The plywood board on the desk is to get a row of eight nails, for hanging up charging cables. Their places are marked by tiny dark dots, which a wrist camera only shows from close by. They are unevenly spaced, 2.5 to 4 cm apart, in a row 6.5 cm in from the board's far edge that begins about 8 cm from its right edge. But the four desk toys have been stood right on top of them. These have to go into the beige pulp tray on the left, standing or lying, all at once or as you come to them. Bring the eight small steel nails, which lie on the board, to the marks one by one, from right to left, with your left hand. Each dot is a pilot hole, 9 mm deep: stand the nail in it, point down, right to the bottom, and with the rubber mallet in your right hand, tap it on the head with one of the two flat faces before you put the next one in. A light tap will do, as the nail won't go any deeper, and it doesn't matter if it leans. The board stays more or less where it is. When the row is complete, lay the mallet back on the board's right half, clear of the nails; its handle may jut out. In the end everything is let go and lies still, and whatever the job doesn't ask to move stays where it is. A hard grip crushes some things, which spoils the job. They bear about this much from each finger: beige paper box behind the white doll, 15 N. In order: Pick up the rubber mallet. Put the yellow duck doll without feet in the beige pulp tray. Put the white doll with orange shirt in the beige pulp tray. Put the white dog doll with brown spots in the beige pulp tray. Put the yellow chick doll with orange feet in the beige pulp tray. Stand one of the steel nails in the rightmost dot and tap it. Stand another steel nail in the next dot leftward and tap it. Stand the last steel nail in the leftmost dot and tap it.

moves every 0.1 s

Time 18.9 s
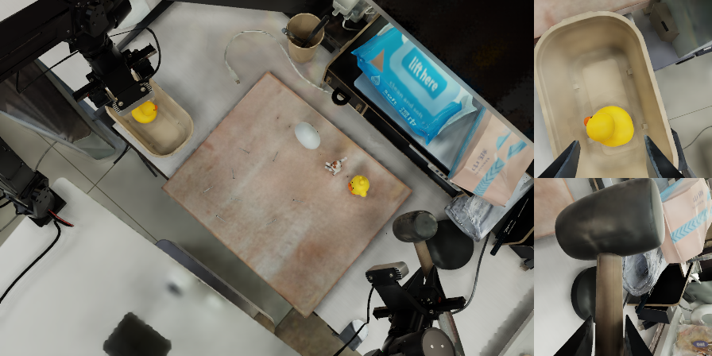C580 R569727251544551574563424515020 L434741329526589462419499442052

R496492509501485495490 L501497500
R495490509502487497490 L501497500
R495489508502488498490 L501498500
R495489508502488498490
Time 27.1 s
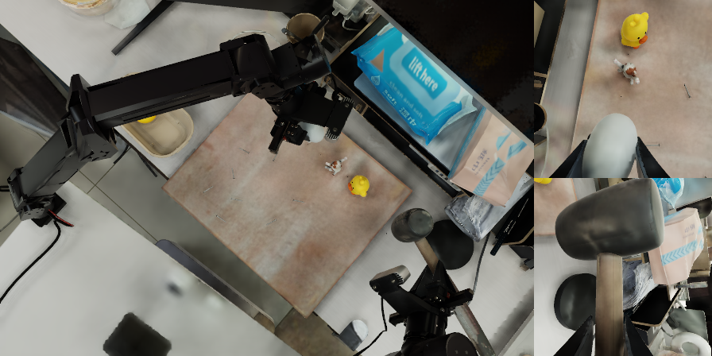C580 R571723253533550580551419529020 L518727313542589481456501410037

hold
L500498500
L500497500
L500497500
L500498500
L500498500
L501498500
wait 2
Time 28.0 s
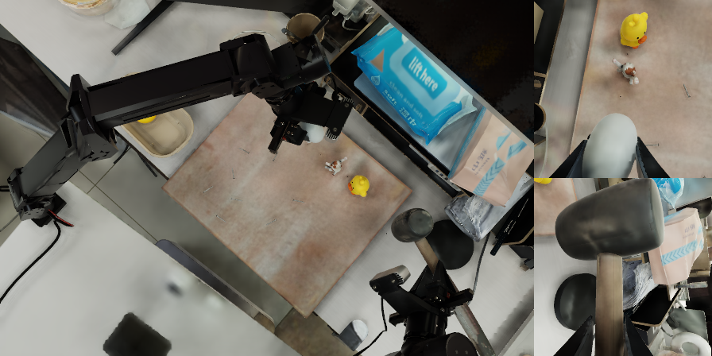C580 R571723253533550580551419529020 L518727313542589480456501410037

hold
hold
L486497505500497500490
L472494510500494500490
L467490515501491499490
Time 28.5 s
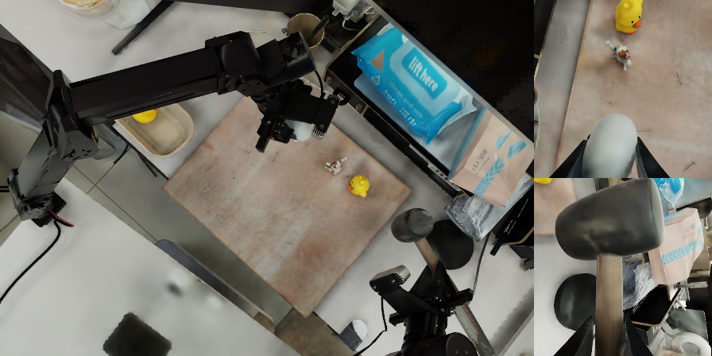C580 R571723253533550580551419529020 L510726314542589481460499408037

L468493516501489498490
L468500514501487499490
L467503514501486500490
L480501511502491500490
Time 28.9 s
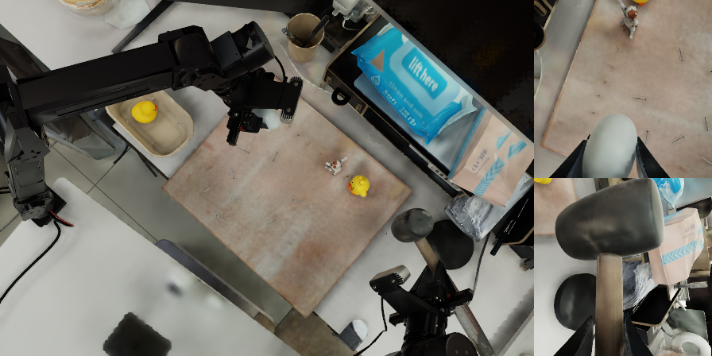C580 R571723253533550580551419529020 L498725318544589487473499404037

L479501511502490499490
L472503512502488500490
L465503515501486500490
L479501512502490500490
